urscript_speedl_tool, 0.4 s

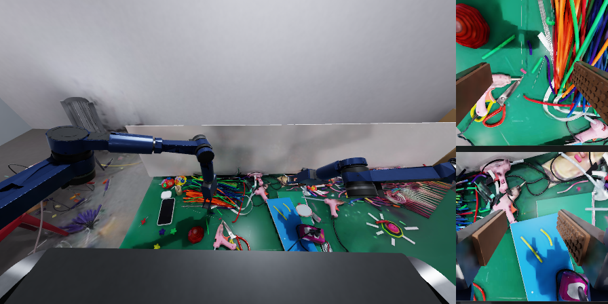R 333 604 430, -11 90 42, 98 16 -9, 52. L -76 688 377, 1 100 1, 27 -1 96, 75. Base. Camera 822, 1 67 74, 100 -1 0

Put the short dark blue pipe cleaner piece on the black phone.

speedl(in_tool([0.000, 0.000, 0.000, 0.00, 0.00, 0.00]), a=5) # right
rq_move(78) # right
speedl(in_tool([-0.002, -0.002, 0.023, 0.00, 0.00, -0.02]), a=5) # left
rq_move(25) # left
set_base([0.000, 0.000, 0.000])
